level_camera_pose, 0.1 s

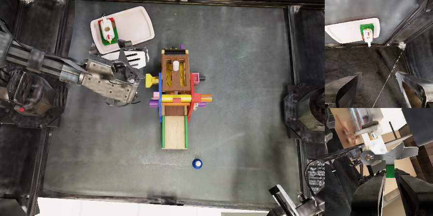R 232 669 -144, -73 44 -53, 39 -36 -85, 10. L -155 639 344, -39 55 74, -92 -20 -34, 62. Camera 863, 0 97 25, 100 0 0
R558667214427544447539464415010 L461660336461555574408480466062

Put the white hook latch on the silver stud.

R554666217424540449540468414000 L459659340457561567413492452063
